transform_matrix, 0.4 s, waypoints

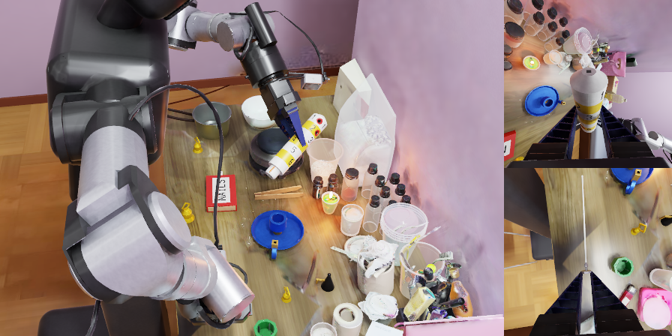R 142 -295 76, 3 41 -91, 100 -7 0, 17. L 355 6 258, 36 -72 -59, 8 -61 79, 40. Camera 104 -983 1110, 11 73 -67, 99 -14 0
right matrix: 0.066 0.997 0.033 0.142 0.910 -0.074 0.409 -0.295 0.410 0.003 -0.912 0.076; gripper: 0.017
left matrix: 0.929 0.078 0.361 0.355 0.331 -0.608 -0.722 0.006 0.163 0.790 -0.591 0.258; gripper: 0.040

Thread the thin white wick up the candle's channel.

right matrix: 0.135 0.988 0.076 0.177 0.903 -0.154 0.400 -0.281 0.407 0.015 -0.913 0.104; gripper: 0.000
left matrix: 0.875 0.225 0.429 0.358 0.478 -0.546 -0.688 0.019 0.079 0.807 -0.585 0.234; gripper: 0.000
